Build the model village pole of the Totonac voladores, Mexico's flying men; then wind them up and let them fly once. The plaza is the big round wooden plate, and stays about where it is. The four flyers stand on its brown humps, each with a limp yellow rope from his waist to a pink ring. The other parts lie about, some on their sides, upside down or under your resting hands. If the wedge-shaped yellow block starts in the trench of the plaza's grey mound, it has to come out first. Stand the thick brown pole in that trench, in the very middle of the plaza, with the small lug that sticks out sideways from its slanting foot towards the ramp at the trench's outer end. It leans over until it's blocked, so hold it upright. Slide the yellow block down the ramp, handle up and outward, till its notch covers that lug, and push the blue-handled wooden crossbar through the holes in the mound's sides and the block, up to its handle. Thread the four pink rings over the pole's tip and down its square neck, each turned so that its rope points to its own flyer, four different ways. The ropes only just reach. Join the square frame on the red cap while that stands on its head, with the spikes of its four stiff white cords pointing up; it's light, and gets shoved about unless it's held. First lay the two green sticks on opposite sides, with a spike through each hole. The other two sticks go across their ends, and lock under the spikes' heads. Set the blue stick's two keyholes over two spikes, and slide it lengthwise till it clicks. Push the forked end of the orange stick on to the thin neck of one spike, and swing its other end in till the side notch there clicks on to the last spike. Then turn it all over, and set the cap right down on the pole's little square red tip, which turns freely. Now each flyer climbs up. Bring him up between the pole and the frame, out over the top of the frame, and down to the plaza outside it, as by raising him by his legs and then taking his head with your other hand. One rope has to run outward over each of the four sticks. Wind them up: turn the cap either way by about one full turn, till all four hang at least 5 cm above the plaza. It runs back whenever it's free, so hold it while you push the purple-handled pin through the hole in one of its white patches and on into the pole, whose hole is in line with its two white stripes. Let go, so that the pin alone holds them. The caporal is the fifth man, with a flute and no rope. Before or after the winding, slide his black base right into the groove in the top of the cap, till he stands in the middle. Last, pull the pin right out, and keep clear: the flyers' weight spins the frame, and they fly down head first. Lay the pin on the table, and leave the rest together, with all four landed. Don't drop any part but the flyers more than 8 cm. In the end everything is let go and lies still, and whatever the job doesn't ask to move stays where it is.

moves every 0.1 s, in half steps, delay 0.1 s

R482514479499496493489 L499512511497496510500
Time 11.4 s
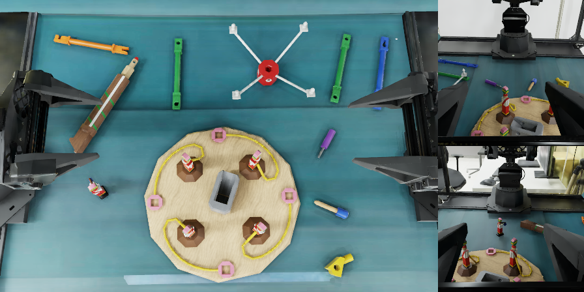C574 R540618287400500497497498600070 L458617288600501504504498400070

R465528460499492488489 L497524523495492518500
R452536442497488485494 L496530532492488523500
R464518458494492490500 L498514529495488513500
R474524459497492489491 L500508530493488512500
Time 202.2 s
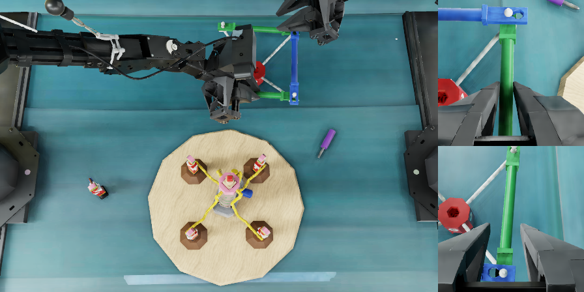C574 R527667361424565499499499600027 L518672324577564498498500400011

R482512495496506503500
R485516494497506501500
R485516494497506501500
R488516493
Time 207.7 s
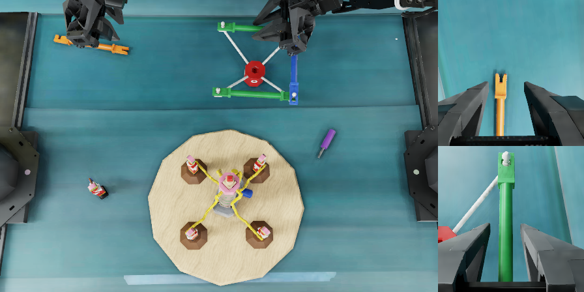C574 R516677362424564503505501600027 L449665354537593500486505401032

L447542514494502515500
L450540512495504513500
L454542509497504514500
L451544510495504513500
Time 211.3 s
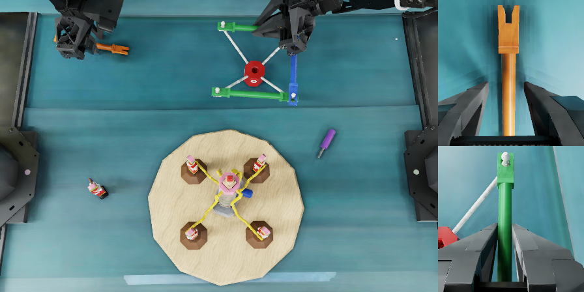C574 R516677362423564504506502600011 L432691361520598497483501401032

L506500497
L507500495
L505500496500502500474
L504500497500502500474
L503500499500500500487
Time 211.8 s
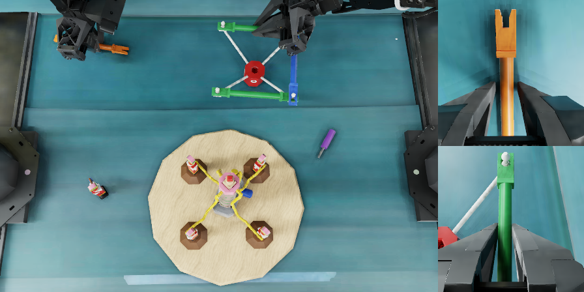C574 R516677362423564504506502600011 L433692361520598497482501402015

hold
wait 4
L500480500
L500460500
L526450494503516499490
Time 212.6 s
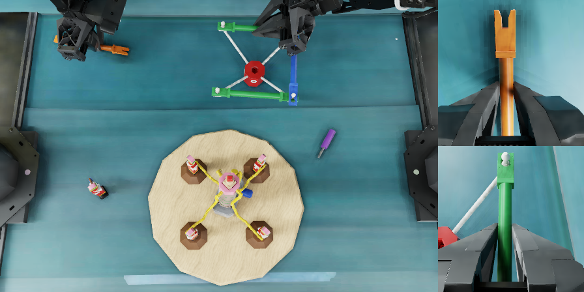C574 R516677362423564504506502600011 L433691360520598496482499402010

L557448495505532498490
L551462498505526498490
L555464496505530498490
L559460496505534498490
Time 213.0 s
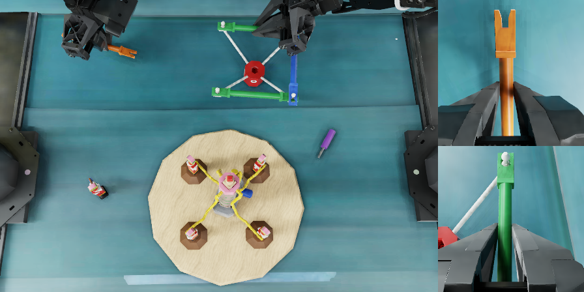C574 R516677362423564504506502600011 L439686357519598493469499405010

L547468498504526497490
L553468495504530497490
L561468492503534499490
L575462488503542499490
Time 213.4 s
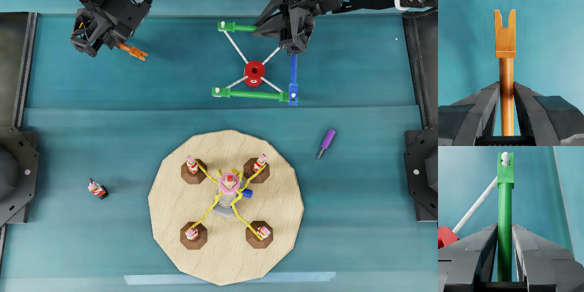C574 R516677362423564504506502600011 L448681355518598491452500412010

L581462485503544499490
L554472493503528499490
L550472495503528499490
L559466496503534499490
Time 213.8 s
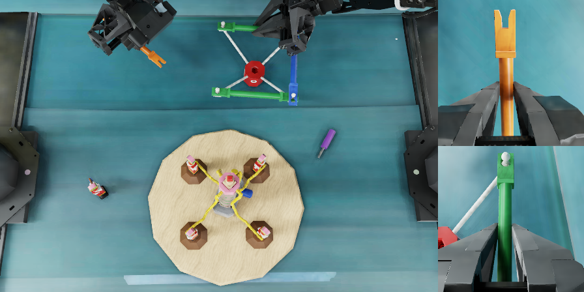C574 R516677362423564504506502600011 L459676351515598487433500425010

L548472496504526497490
L554470488502528496490
L561466492504534497490
L548470496503526499490
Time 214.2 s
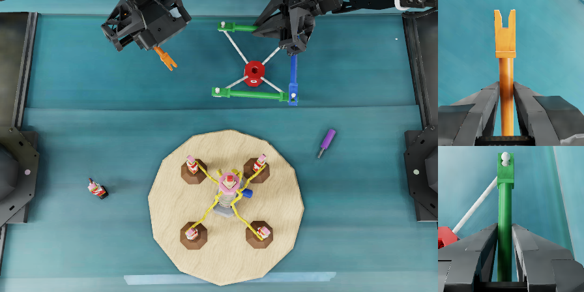C574 R516677362423564504506502600011 L467673349513598485421500438010

L555468491503528499490
L564464491503534499490
L549470494502526496490
L553468490502528496490
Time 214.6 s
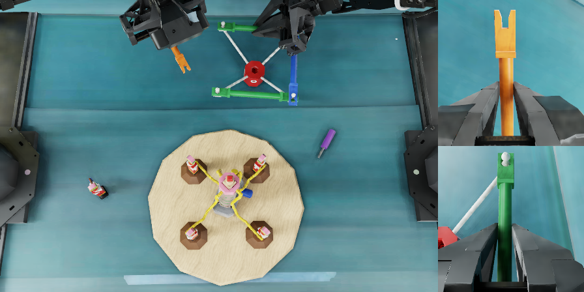C574 R516677362423564504506502600011 L476669347509598483411500454010

L561460492502534496490
L548468496504526497490
L551466489504528497490
L555464491504530497490
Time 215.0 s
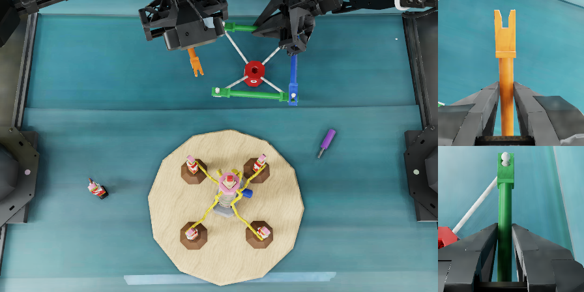C574 R516677362423564504506502600011 L485665344506598481405500470010

L547466493502526496490
L542480493502522496490
L539490496502520496490
L536494497504518497490
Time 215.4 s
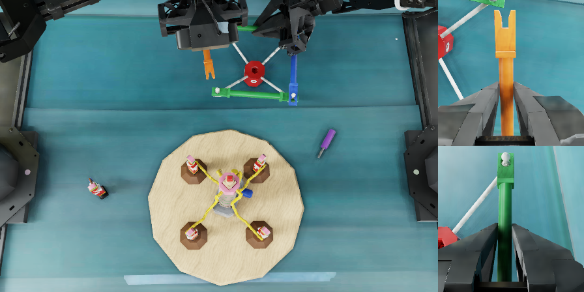C574 R516677362423564504506502600011 L492664342503598480401500485010

L526490498504514497490
L515494501504508497490
L509496505
L505500507
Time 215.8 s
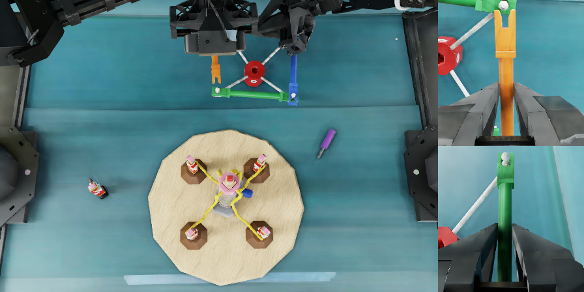C574 R516677362423564504506502600011 L495666341501598480400499492010

L504500505
L503504504
L499508502
hold
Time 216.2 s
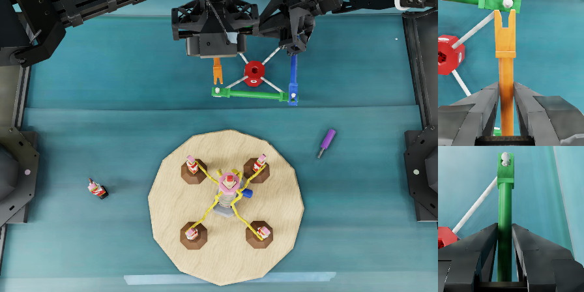C574 R516677362423564504506502600011 L496667342502598481400500492010

L499496502
L499494502
L499490502
L499490502
L499490502
L499490502
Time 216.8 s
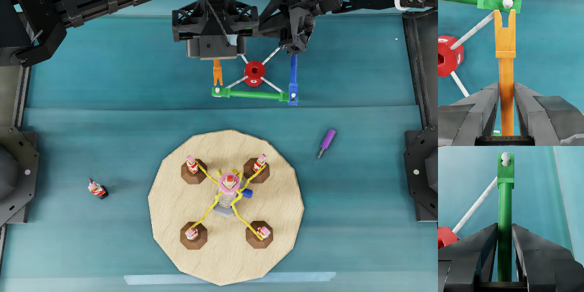C574 R516677362423564504506502600011 L496668342502598481400500493010

L499492502
L501492503
L501492503
L501492503
L501492503
L501492503
L501492503
L502494501
L502494501
hold
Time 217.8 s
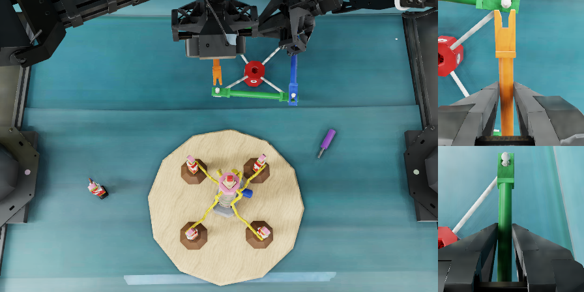C574 R516677362423564504506502600011 L496668342502598481400500493010

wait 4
L500504500
L499510497
L499514497
L496518495
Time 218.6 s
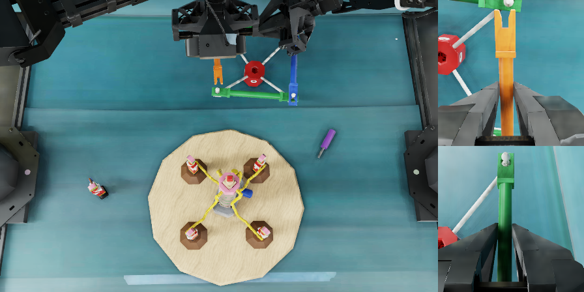C574 R516677362423564504506502600011 L496668342503598482400502493010

L494520494
L492522493
L495516493
L496510495
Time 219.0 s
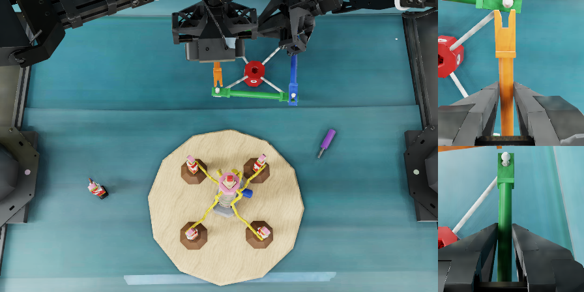C574 R516677362423564504506502600011 L496670342503598482400502493010

L496506495
L496506495
L496506495
L496506495
L497506496
L499504497
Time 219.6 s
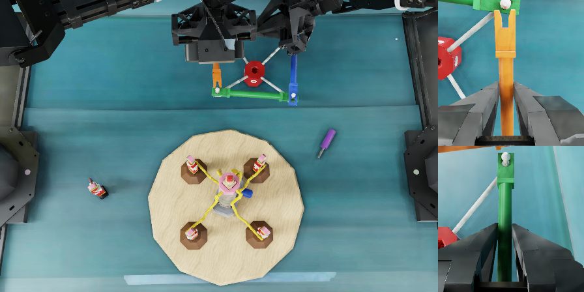C574 R516677362423564504506502600011 L496671342503598482400501493010

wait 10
L500502500501500498490
L499504497
hold
hold
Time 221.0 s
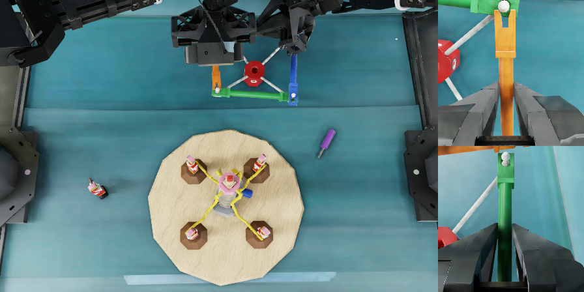C574 R516677362423564504506502600012 L496672341503598482400501493010

L500498500503500499490
L501502498505500498490
L503502495
L502502492503502499490
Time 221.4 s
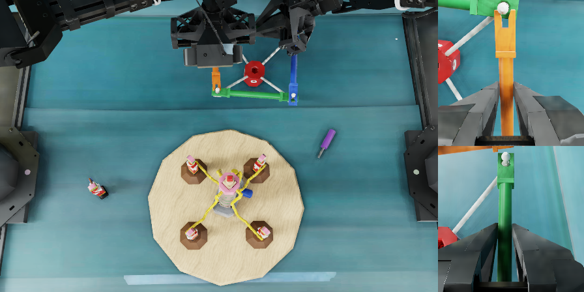C574 R516677362423564504506502600012 L496672341503599483400502493010

L502504488
L502504488499504502490
L501504485
L501506485497504501490
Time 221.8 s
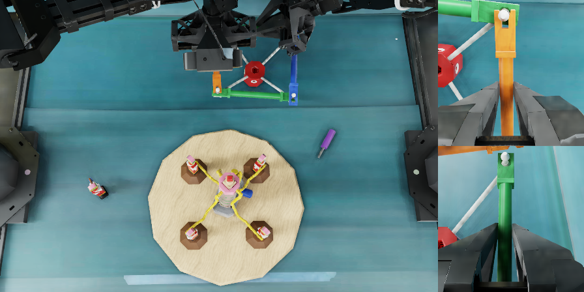C574 R516677362423564504506502600012 L496672339503599484400503495010

L500506487
L500506487495502502490
L502506488
L500506491
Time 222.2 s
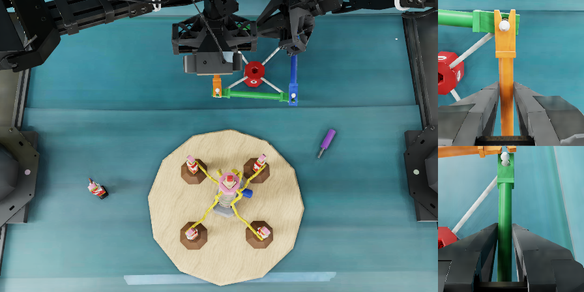C574 R516677362423564503506502600012 L496672337503598482400503496010

R503502504 L501506494
R503502504 L501506494
R503500504 L501506494
L501506494
L503506495
L500506496
L502504496
L502504496
L502504496
L501504498
R503502504 L501504498
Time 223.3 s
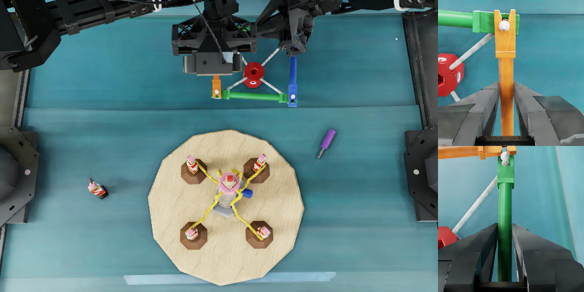C574 R515677361423564503505502600011 L496672337503598481400502496010

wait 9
L503502499502506501490
L505502498502510501490
R499500502 L508504498502512501490
R496500503 L510504499502510501490
R495502502 L513504498500510500490
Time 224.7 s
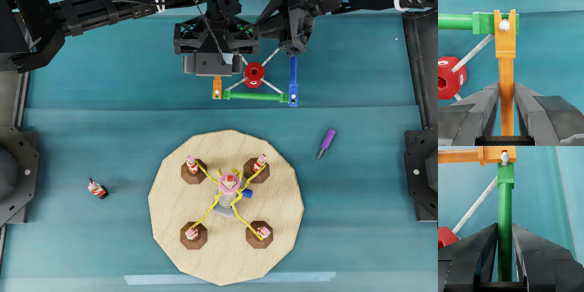C574 R515677361423564503505501600011 L497673337502598481400502501010

R492500502 L513502498500508500490
R488500501 L514502496500508500490
R487500500 L516502495502508501490
R487500500 L516504495502508501490
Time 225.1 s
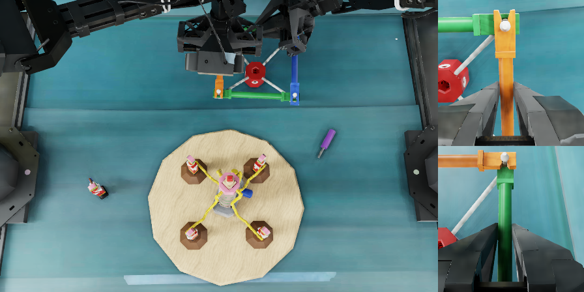C574 R516677362424564503505501600011 L498673337500598481400501505010

R485498499 L520502493501510498490
R483500493 L516502491501510498490
R500500500500500500490 L500500500500500500490
R500500500 L500500500
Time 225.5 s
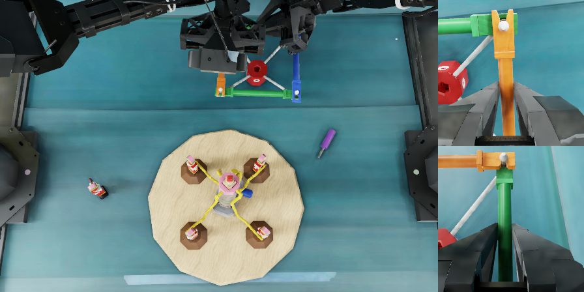C574 R516677363424565504506501600011 L499673338499598481400500507010

hold
hold
R498500499500500500517
R498500499500500500517
R496500498500500500513
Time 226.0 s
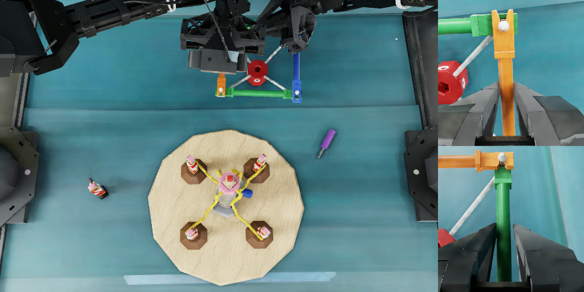C574 R517677364424565505507500600020 L499673338499598481400500507010

R491500491 L498498504
R492500489 L498498504
R493500492 L498498504
R491500491 L498498504
R493500492 L498498504
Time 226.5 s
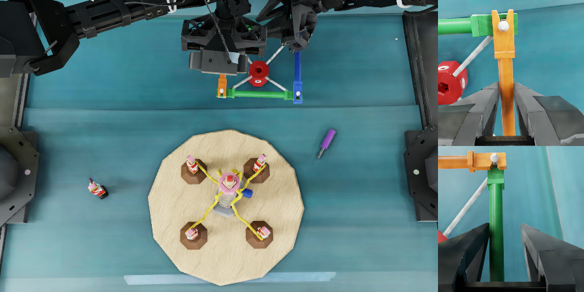C574 R517677364424565505507500600028 L500673337499598481400501507010

R496500495 L498498504
R512484495 L498498504500500500518
R527468496 L497498505500500500518
R537450499 L497500505500500500514
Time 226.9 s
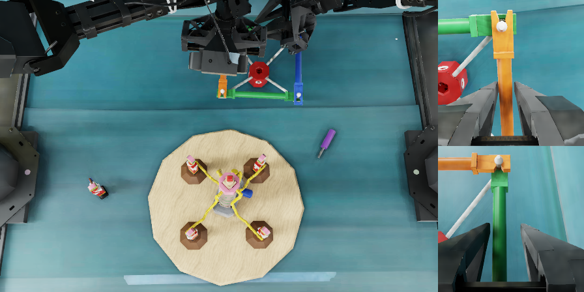C574 R517676363424565504506501600028 L500673337499598481400500507020

R545444501 L499498506
R532460499500502496505 L499470511
R518472496499502493505 L498440512500498500500
R506482494500500491500 L499430515
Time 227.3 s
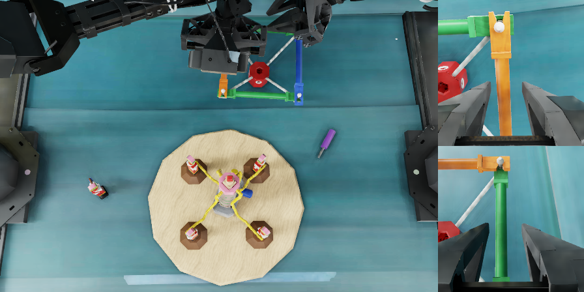C574 R523669362425566504507501600031 L499671337498598480400500508028

R499480493499498488505 L491436513493482496500
R497474494501498485505 L481444515485466494500
R494474490503498486506 L473446517481458492506
R494474490503496486500 L466448516480456491506
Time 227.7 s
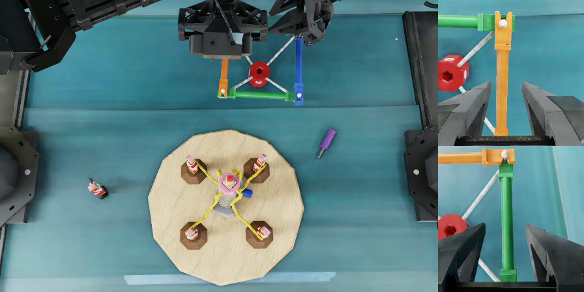C574 R523668361431573503507503600037 L498663337501597474400500497029

R494476490503498486506 L467456511480458491506
R494478490504498484500 L469458506479458493500
R492480489506498485505 L470458504479458493500
R493484487504496484500 L470460504479458493500
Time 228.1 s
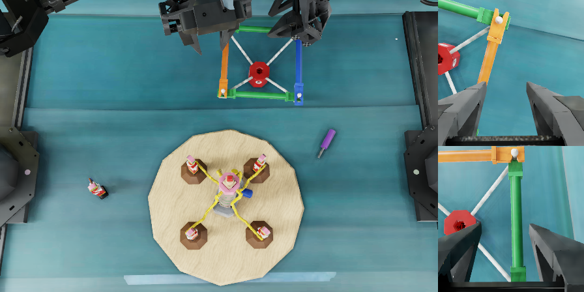C574 R523667358439579501507504600044 L494657338511592463404501472036

R494484490503498486500 L469460506478456495505
R494486490503498486500 L469462506478456495505
R493488487503498486505 L469464506478458495506
R491492486503498486505 L470464504478458495500
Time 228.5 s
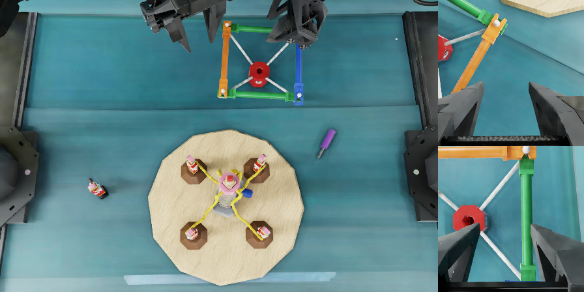C574 R523666355448585500506503600047 L489652338523586455414497450041

R491492488503498486505 L471464503475458496500
R493496487502498483500 L473466504475458496500
R493502487501500482500 L472466505475458496505
R492504489501500482500 L472466505475460496505
